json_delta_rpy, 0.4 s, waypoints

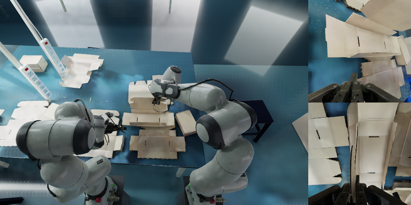R 531 -8 194, 0 34 -94, -100 1 0, 3. L 370 196 92, 30 -67 -68, -11 -74 67, 0. Camera -138 -7 1170, 56 0 -83, 1 -100 1

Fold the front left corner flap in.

{"right": {"position": {"x": 4.3, "y": 4.2, "z": -1.2}, "rotation": {"roll": 0.4, "pitch": -0.5, "yaw": 0.0}, "grip": 0.00}, "left": {"position": {"x": 18.5, "y": -14.2, "z": -18.1}, "rotation": {"roll": -2.9, "pitch": -1.4, "yaw": -0.1}}}
